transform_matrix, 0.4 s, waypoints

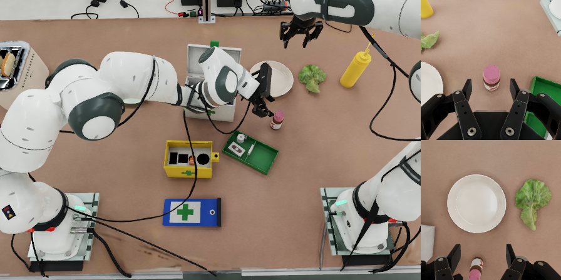R 538 -319 269, -1 0 -100, -1 -100 0, 66. L 358 -238 134, -12 -69 -71, -98 17 -1, 65. Camera -231 7 1070, 44 -1 -90, -3 -100 0
right matrix: 1.000 -0.008 -0.008 0.538 -0.008 -1.000 0.001 -0.319 -0.008 -0.001 -1.000 0.269; gripper: 0.066
left matrix: -0.130 -0.985 -0.118 0.358 -0.700 0.175 -0.693 -0.238 0.703 -0.008 -0.712 0.134; gripper: 0.065

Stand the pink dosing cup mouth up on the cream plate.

right matrix: 1.000 -0.008 -0.007 0.538 -0.007 -1.000 0.003 -0.319 -0.007 -0.003 -1.000 0.269
left matrix: -0.129 -0.983 -0.130 0.359 -0.693 0.183 -0.697 -0.250 0.709 0.000 -0.705 0.122
